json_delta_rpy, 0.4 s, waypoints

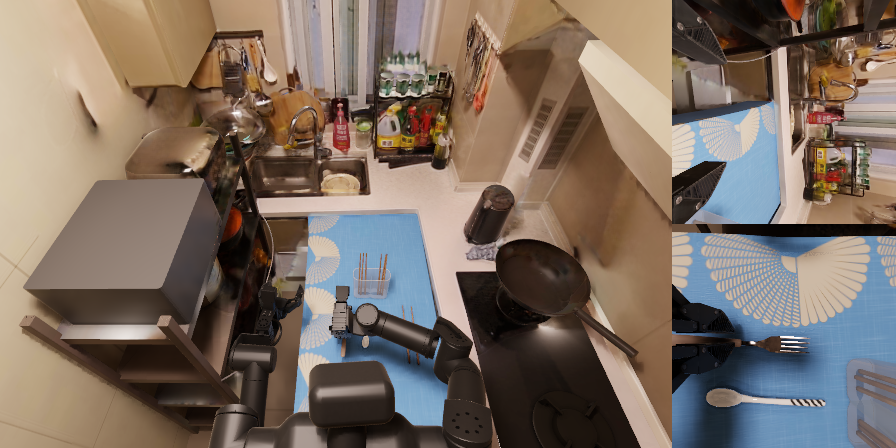R 443 10 45, 20 0 -98, -5 -100 -1, 12. L 584 220 190, 95 -15 -28, -15 -99 1, 108. Camera -106 -5 1306, 66 3 -75, 2 -100 -3

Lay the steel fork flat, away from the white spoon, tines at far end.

{"right": {"position": {"x": -30.7, "y": 39.5, "z": 5.0}, "rotation": {"roll": 0.4, "pitch": -0.5, "yaw": 3.7}, "grip": 0.00}}
